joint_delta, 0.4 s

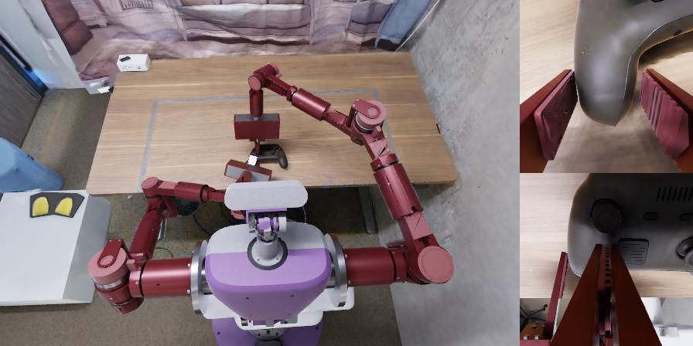R joints 28 104 -10 -37 117 99 53, 491 7 72, -24 1 -97, -3 -100 -1, 0. L joints 8 89 -9 -114 -25 109 -75, 449 30 24, 66 -11 -74, -29 -95 -11, 40. Camera -112 17 1037, 46 -1 -89, -5 -100 -1

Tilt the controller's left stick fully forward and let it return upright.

R492505499510497501495500 L500500500500500500501460
